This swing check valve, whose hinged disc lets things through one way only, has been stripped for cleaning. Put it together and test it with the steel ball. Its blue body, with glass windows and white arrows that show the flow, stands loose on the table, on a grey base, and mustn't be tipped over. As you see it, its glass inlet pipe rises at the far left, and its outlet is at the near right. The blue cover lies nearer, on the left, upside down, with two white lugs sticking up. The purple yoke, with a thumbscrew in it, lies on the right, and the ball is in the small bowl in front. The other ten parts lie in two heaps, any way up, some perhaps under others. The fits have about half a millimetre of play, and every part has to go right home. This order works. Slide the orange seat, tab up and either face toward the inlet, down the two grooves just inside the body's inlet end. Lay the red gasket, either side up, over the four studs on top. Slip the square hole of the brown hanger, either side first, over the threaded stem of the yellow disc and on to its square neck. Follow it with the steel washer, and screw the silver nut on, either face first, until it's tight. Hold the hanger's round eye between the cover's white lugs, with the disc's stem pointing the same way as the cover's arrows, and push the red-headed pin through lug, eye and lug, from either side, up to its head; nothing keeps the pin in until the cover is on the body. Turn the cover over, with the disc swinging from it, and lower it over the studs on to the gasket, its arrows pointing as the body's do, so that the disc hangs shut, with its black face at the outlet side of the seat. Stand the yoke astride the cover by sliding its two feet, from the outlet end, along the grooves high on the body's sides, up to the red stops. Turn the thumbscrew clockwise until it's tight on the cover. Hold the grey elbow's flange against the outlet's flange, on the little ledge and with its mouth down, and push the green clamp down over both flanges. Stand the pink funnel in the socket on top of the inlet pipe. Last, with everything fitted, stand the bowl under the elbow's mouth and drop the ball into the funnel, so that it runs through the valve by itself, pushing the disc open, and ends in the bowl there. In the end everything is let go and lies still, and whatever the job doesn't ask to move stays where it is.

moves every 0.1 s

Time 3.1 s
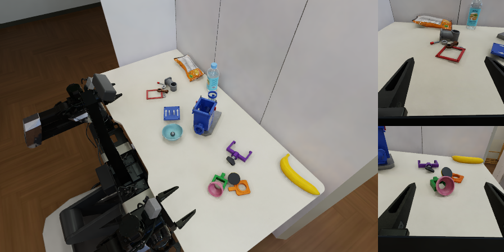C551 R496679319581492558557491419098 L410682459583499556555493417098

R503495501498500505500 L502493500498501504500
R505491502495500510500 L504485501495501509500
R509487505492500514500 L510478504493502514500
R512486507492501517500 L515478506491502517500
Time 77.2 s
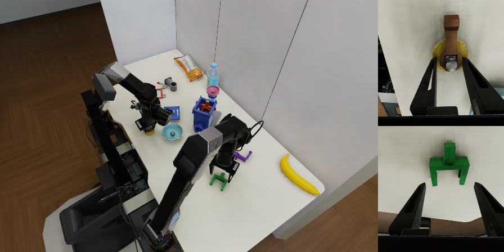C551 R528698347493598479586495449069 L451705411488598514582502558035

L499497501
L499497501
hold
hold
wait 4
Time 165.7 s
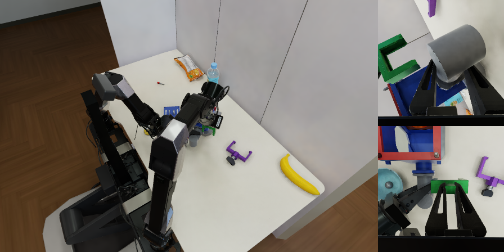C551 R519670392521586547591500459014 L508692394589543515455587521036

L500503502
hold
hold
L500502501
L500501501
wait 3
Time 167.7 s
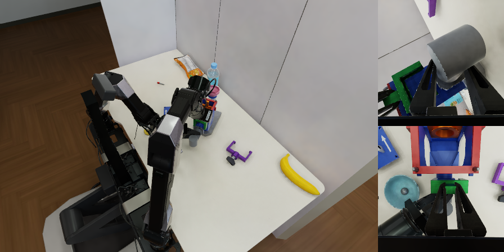C551 R511670400521586547591500459014 L508692394589543515455587521036

R495501505
R497501503
R499501502
hold
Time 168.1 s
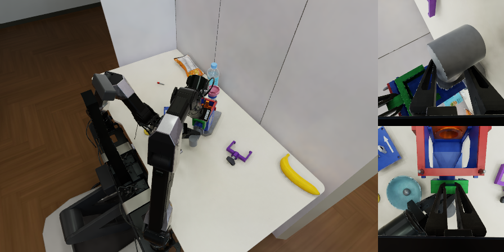C551 R510671401521586547591500459014 L508692394589543515455587521036

hold
R499503499
R498506499
R499509499
R499506499
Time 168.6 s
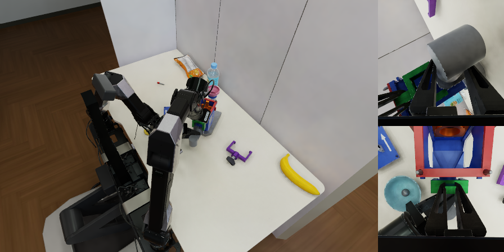C551 R509674402521586546591500459014 L508692394589543515455587521036

R500506499
R499507499
R499506499
R499506499
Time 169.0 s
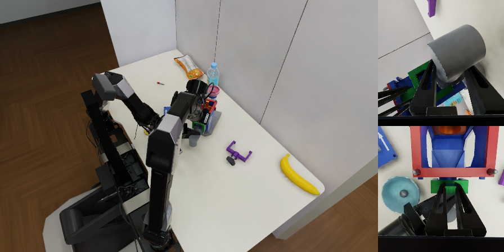C551 R509676402521586546591500459014 L508692394589543515455587521036

R499507499
R499506499
R499503499
hold
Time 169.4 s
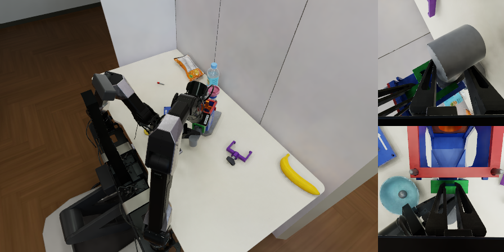C551 R509678402521586546591500459014 L508692394589543515455587521036

hold
hold
L500500500500500500514
L500500500500500500508
L500500500499500500506
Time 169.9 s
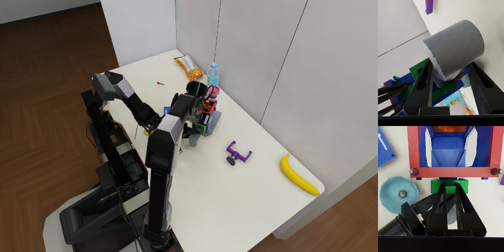C551 R509678402521586547591500459014 L508693396588544517454586521044

L501498496
L501498496
L501499497
L500499497
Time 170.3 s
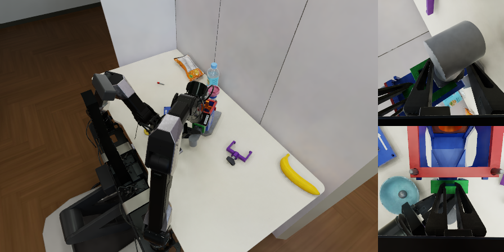C551 R509678402521586547591500459014 L508693395589543516454586521044

hold
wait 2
L492497498
L484493495
L479489494
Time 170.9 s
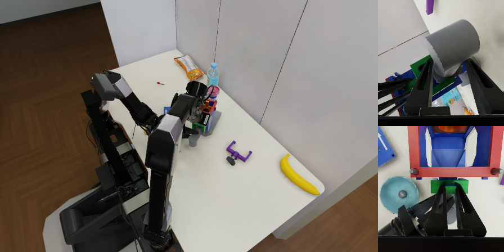C551 R509678402521586547591500459014 L506692395589544516454587520044

L479488494
L486491497
R500503500 L488492498
R500505500 L488493499
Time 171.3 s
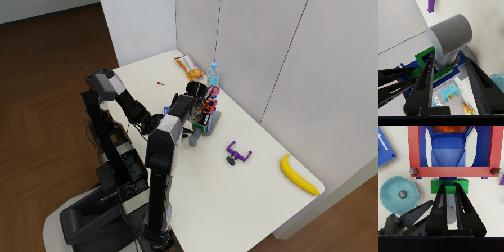C551 R509678402521586547591500459014 L499689393589544516454587520044

R500507500 L488493497
R501506500 L493495498
R501507500 L497498499
R501510500
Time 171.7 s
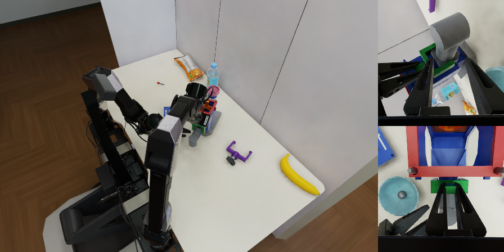C551 R509679402521585547591500459014 L497688393589543515454587520044

R501509500
R501509500
R501510500
R501509500
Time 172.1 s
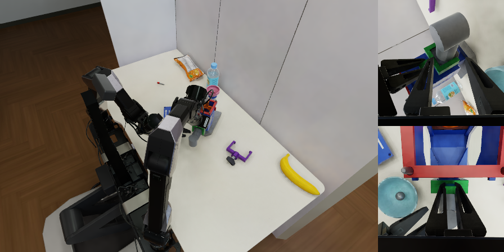C551 R509681402521585547591500459014 L497688393589543515454587520044

R501506500
R501505500
R501505500
R501505500
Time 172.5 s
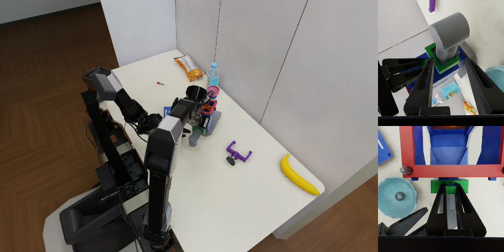C551 R509682402522585548591500459014 L497688393589543515454587520044

R501503500
R500502500
R500502500
R500502500
R500502500
R500502500
R500502500
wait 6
R500501500500500501514
R500501500500500501512
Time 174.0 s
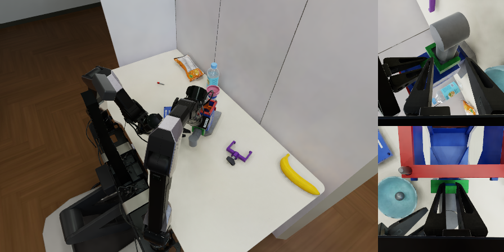C551 R509683401521586546591500459020 L497688393589543515454587520044

R501500500500500500509
R501494501
R500494501
R500495501
R500497501
R501497501
R500498500
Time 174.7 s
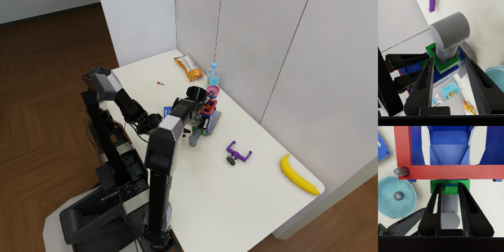C551 R509683401521586546591500459025 L497688393589543515454587520044

hold
hold
hold
hold
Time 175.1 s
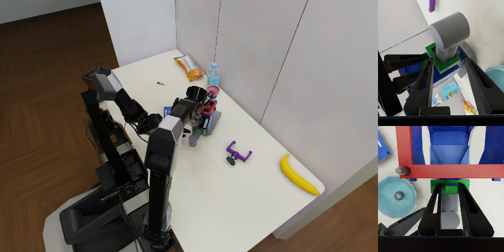C551 R509683401521586546591500459025 L497688393589543515454587520044

R501500500500500500537 L491495510500499501500
R500500500500500500537 L483490519500497502500
R500500500500500500522 L482487528499495503500
L485487533498494504500
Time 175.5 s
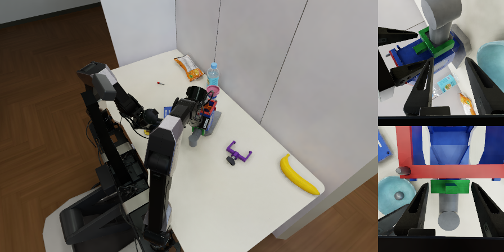C551 R509683401521586546591500459061 L491685400586547519450584518044

L488490535498494504500
R499493496 L488492535498493504500
R497486493 L488494536498493505500
R496481492 L489495535498493505500
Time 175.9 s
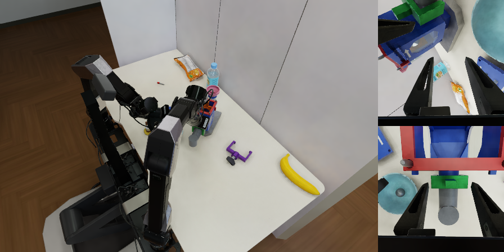C551 R509680400521586546591500459061 L486684413580554525442581512044

R489481493502497500500 L489495536497492505500
R482483493502493501500 L488497537496492506500
R479485494502491501500 L488497536496492506500
R476489497502490501500 L488497536496491506500
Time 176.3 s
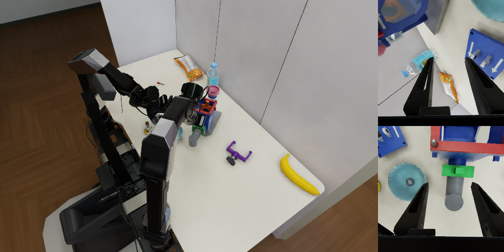C551 R504675397517585549594502466061 L481684425573561530435576504044

R472493500503488501500 L487498537496490506500
R471496501503487502500 L487498536496490505500
R470497505504487501500 L486499535495490506500
R469498509505487501500 L486499535494489507500
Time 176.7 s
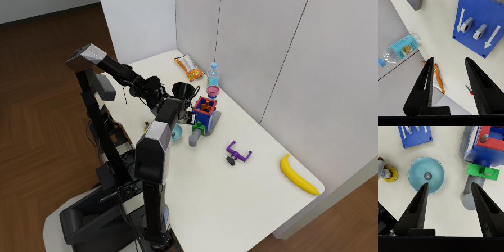C551 R491672399505583556599505484061 L474684440560572535427567489044

R472500509505488501500 L488498531495490505500
R472503511505489501500 L489499529494490505500
R469506515506488501500 L488501529493490506500
R469507515506488501500 L489500528495490505500
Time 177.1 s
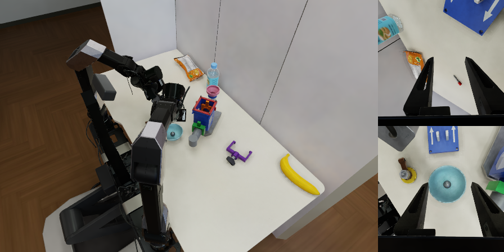C551 R480673405494577563600507501061 L469685451549579536424559474044

R470514512505490500500 L490500525495490505500
R470520510504491499500 L490501523494490505500
R468523509502491499500 L490501524493490504500
R479515505501494499500 L494502516496493503500
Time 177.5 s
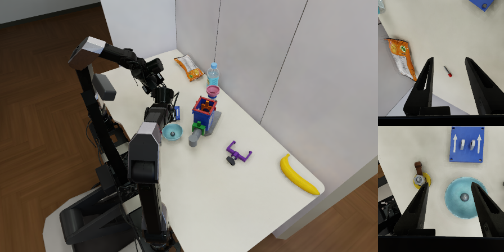C551 R469678409487573567599506513061 L465685460540585535425552460044

R481518499500494499500 L495501517496493503500
R479525496499493497500 L493502519494491504500
R474530493498492497500 L491502523493489505500
R475531492498492497500 L491503524492489505500
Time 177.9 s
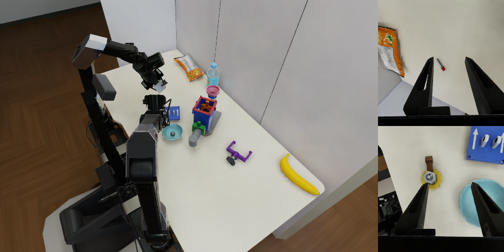C551 R462685409483573566598503521061 L462685465533589533427546450044

R478534491496492496500 L492503526492488504500
R483530491496493497500 L493503523493490503500
R487526498497495498500 L493504524492489504500
R490524504498497498500 L491505529490486505500
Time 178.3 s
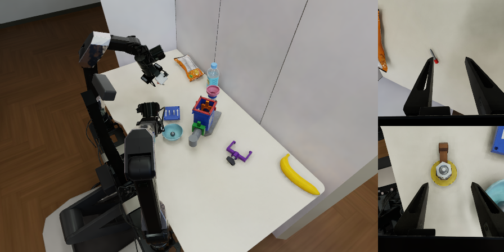C551 R454697407481576562595500530061 L458685475523594526434534433044

R494517504 L491507534489484504500
R497509500 L491509535488484504500
R499502500 L492512535488484503500
L493515535489484503500
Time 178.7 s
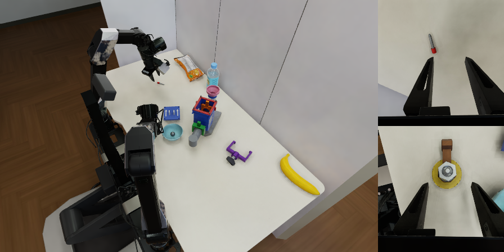C551 R453701407481577561595500531061 L455687486516597516447522418044

L495512524492490502500
L497513520494493501500
L497513518494493501500
L497513518495493501500
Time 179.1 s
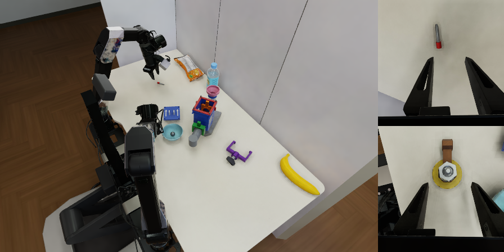C551 R453701407481577561595500531061 L453692495512599508458512410044

L498512516495494501500
L499508510497496500500
L499508507498497500500
L500509505
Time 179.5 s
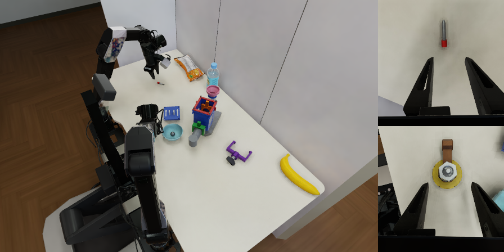C551 R453701407481577561595500531061 L453694498512599505462510408044

L500510505498498500500
L500510504
L500509505499498500500
L500509505499498500500
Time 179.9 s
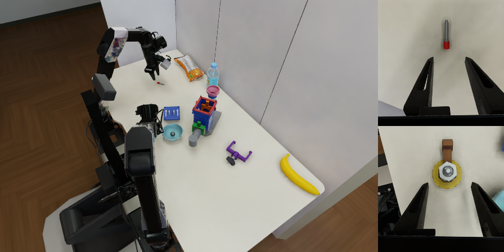C551 R453701407481577561595500531061 L453697500512599504464508407044

L500508504
L500505503
L500503502
L500502501
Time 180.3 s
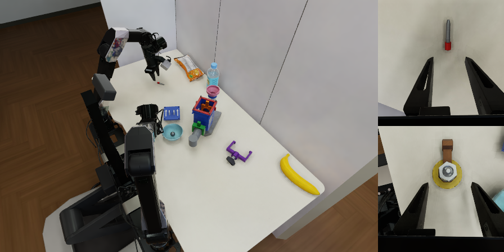C551 R453701407481577561595500531061 L453698500512599504464508407044

L500502501
L500501502
L501501502
L500502501
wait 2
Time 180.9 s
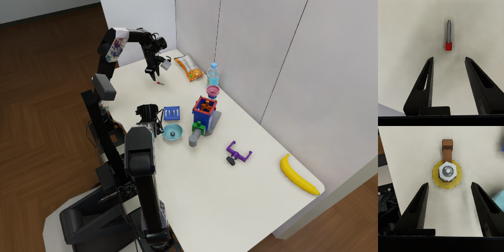C551 R453701407481577561595500531061 L453699500512599504464508407044

hold
hold
R497505505 L502506499499500500480
R494509510 L503512498499500500480
R494510511500500501500 L502514498500501501489
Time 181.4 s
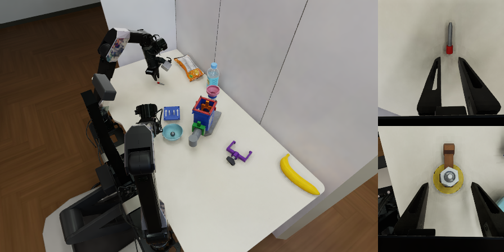C551 R452701409481577561595499531061 L453700501513599503465508407025

R496510509 L501511498
R497508507 L501508499
R497507506 L502507498
R498506504 L501506498
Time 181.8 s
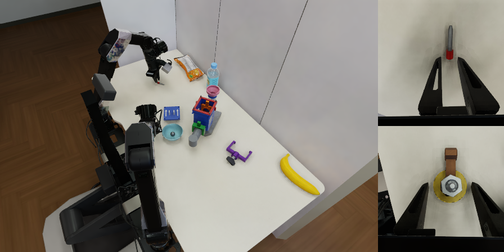C551 R451705412480577561595499531061 L454704500513599503465507407024

R500503503 L501507498
L501508499
L502508499
L501505499
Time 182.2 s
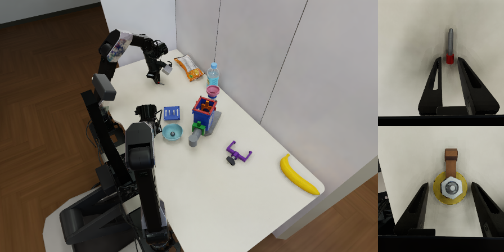C551 R451706412480577561595499532061 L454707500512599503465507407024

L501503499
hold
hold
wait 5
R499500500501500500460 L500500500500500500476
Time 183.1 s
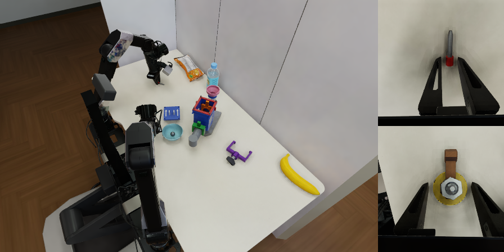C551 R451705413480576561595500531054 L454707500512599503464507407017

R500500500500500500460 L500500500500500500476
R500501499500500500460 L500500500500500500490
R500501498499500500472 L500500500500500500491
R500501498499500500474 L500500500500500500491
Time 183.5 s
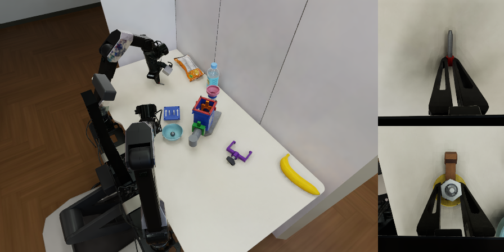C551 R451705413480576562595500531027 L454707500512599503464507407009

R500501499500500500474 L500500500500500500491
R500501499500500500474
hold
hold
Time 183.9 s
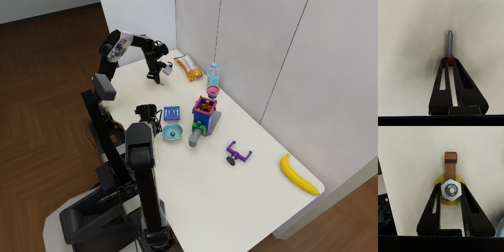C551 R451705413480576562595499531027 L454707500512599503464507407009

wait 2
R500501499500500500536
R500501499500500500536
R500501500499500500528
R500501500499500500508
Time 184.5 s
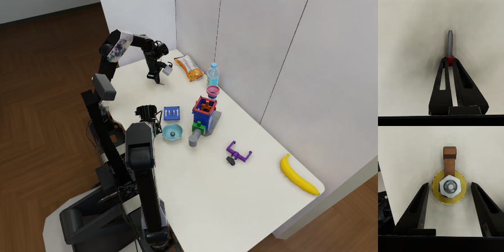C551 R451706412480577560595500531061 L454707500512599503464507407009

R500497503
R500496503
R500497502
R500498501
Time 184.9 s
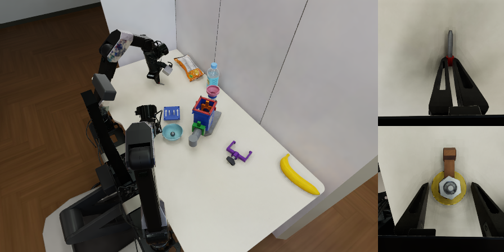C551 R451706412480577561595500531061 L454707500512599503464507407009

R500498501
hold
hold
hold
R503493494
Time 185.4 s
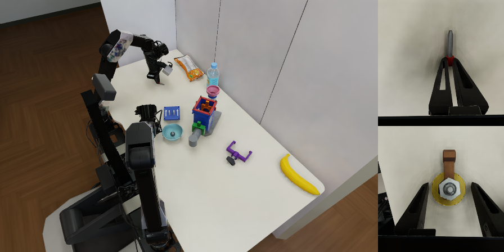C551 R451706412480577561595500531061 L454707500512599503464507407009

R506485487
R505480485
R505482486
R503491492
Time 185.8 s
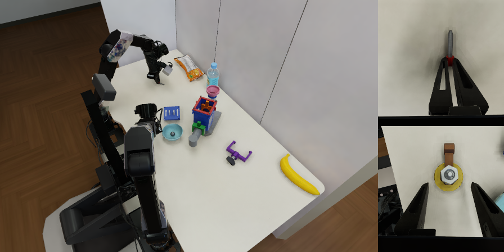C551 R452699408480576561595500531061 L454707500512599503464507407009

R502497497
hold
hold
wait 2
R498507503
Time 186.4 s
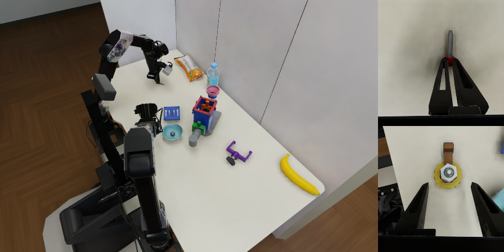C551 R452699407480576562595500531061 L454707500512599503464507407009

R496512506
R495514506499499500500
R496512506
R496508506
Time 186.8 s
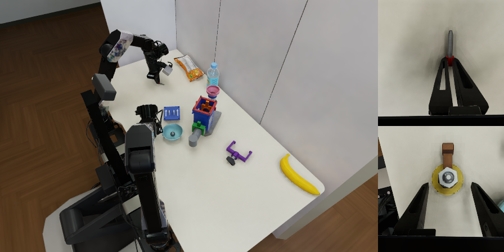C551 R452703410480577561595500531061 L454707500512599503464507407009

R496506506501499500500
R497503504
R497504504
R497506504
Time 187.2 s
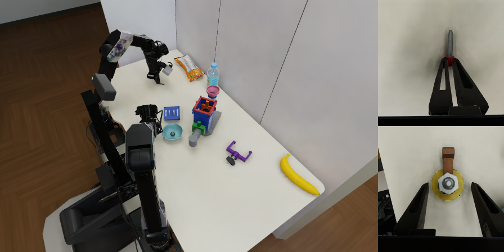C551 R451705411480576561595500532061 L454707500512599503464507407009

R497508505
R498505503
R498502502
R498500501
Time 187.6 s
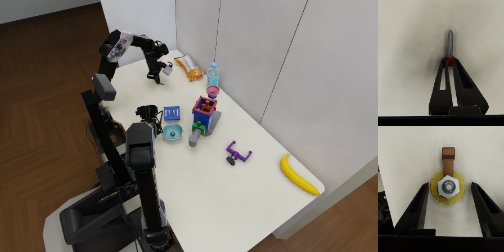C551 R451706412480577561595500532061 L454707500512599503464507407009

R498500501
R498500501
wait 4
R500500500500500500460
R500500500500501500460
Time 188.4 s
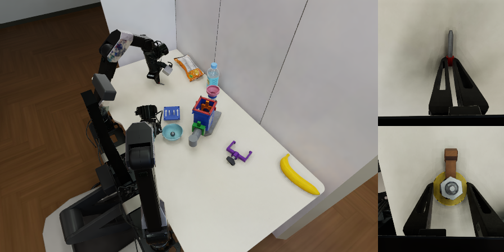C551 R451706412479576561595500532047 L454707500512599503464507407009

R500500500500501500460
R500500500500500500460
R500500500500500500460
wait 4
R505489503499502500490 L502487493498499499491
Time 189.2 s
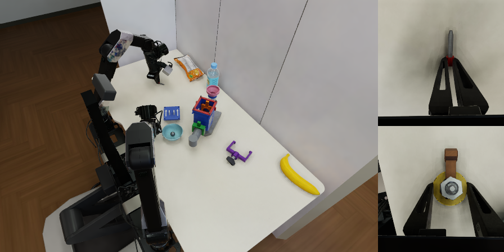C551 R450706412479576561595500532047 L454707500512599503464507407009

R510477506499503500490 L503475487497498498491
R518473513500505500490 L507474477495496496491
R524473518501507500490 L508478470493495495491
R525477518501507499490 L507482469493496496491
